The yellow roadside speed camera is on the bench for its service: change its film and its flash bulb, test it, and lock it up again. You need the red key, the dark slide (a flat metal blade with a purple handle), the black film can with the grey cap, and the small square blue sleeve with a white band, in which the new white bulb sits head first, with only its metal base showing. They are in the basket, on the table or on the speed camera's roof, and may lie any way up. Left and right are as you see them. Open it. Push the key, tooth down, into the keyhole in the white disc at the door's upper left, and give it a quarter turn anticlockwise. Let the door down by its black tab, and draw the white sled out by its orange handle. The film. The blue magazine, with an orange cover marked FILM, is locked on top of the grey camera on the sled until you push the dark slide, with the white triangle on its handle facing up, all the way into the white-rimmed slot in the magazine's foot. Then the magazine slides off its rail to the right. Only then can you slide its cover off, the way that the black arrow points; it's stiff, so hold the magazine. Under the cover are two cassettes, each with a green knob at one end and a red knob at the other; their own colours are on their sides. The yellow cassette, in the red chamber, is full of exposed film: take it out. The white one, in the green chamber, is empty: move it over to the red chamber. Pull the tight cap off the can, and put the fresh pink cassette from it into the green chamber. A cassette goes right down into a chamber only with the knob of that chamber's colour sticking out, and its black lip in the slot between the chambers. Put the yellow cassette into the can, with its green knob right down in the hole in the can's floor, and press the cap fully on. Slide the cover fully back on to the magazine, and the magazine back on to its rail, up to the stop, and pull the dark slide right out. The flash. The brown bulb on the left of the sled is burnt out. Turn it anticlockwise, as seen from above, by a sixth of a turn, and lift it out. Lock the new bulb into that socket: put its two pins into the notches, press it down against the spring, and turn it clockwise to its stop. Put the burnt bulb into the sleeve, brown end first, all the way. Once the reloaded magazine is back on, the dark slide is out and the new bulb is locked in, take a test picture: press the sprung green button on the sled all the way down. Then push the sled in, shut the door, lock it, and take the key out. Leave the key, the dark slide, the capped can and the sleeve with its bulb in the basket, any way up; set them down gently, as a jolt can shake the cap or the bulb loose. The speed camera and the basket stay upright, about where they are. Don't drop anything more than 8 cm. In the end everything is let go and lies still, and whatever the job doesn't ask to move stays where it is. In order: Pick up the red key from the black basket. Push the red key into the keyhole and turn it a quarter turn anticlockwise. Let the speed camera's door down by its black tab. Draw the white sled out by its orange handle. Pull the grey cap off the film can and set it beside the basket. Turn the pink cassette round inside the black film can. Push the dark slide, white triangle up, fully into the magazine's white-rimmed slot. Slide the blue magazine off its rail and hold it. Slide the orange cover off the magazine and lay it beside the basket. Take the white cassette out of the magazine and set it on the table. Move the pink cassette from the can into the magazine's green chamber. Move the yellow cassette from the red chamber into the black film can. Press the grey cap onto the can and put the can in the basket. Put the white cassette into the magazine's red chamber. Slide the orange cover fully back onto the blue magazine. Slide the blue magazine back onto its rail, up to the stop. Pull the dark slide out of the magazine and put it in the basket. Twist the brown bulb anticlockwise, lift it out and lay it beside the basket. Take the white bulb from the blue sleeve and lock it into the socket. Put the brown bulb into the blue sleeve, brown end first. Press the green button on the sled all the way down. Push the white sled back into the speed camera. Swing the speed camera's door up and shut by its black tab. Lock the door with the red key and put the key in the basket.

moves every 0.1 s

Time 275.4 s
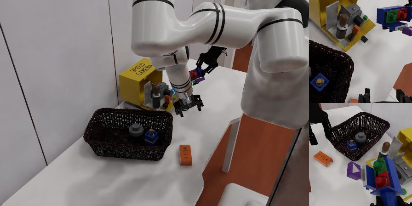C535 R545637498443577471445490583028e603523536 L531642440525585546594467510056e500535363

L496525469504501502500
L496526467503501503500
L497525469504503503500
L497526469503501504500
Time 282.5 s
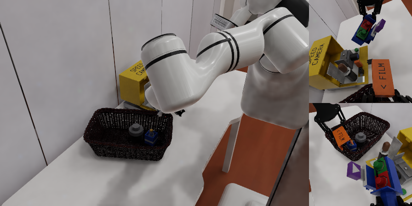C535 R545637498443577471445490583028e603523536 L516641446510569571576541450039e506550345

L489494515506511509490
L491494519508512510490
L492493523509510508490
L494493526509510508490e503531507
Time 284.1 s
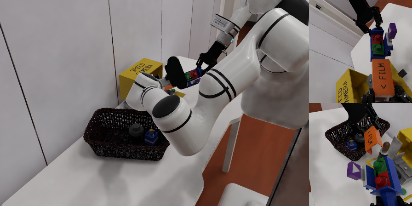C535 R545637498443577471445490583028e603523536 L509635470517551584538575447039e511579351

L503499507502502501490
L502499505
L502500502
hold
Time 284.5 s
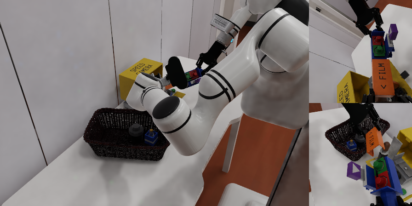C535 R545637498443577471445490583028e603523536 L509635472518550585537577447039e511580353

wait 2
L503500501499499500490
L505501503
L502500503
L501501503
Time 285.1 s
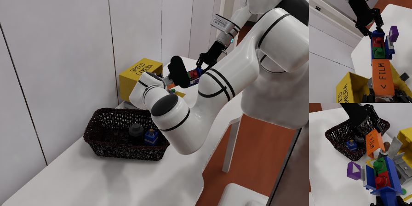C535 R545637498443577471445490583028e603523536 L511635473518550585538576447039e510580353

L504501503499499501490
L504500503
L502498503
L501500503
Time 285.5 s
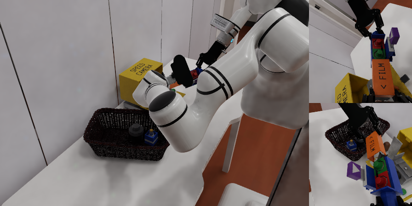C535 R545637498443577471445490583028e603523536 L513635474517551584538576447039e509578354

L503500503
L503499503
L503499502
L502499502
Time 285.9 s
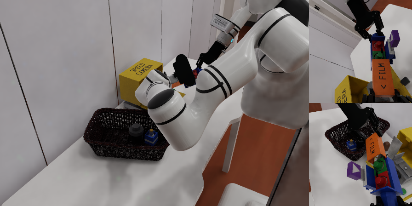C535 R545637499443577471445490583028e603523536 L514635475517551584538576447039e509578354

L501500502
L502500502
L501500502
L502499502
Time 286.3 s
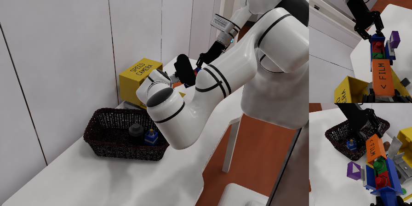C535 R545637499443577471445490583028e603523536 L515636476517551584538576447039e508577355

L502499502
L501499501
L501499501
L501500502
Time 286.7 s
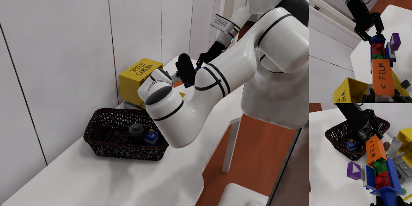C535 R545637499443577471445490583028e603523536 L516635476517551584538576447039e507577356

L503500503
L504499504
L504499503
L503499503
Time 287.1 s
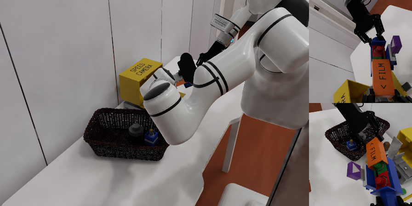C535 R545637499443577471445490583028e603523536 L518635478517551584538576447039e506576357

L504499504
L504499504
L504499503
L505499504
